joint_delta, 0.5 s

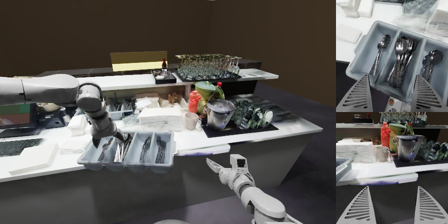R joints -105 0 2 -135 1 -35 1, 363 -241 104, 90 0 -43, 0 -100 0, 119. L joints -36 70 119 -112 -149 21 63, 412 322 176, 34 12 -93, 33 -94 0, 119. Base. Camera -116 23 662, 87 0 -50, 0 -100 0

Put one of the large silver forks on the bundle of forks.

R500500500500500500500499 B524508477
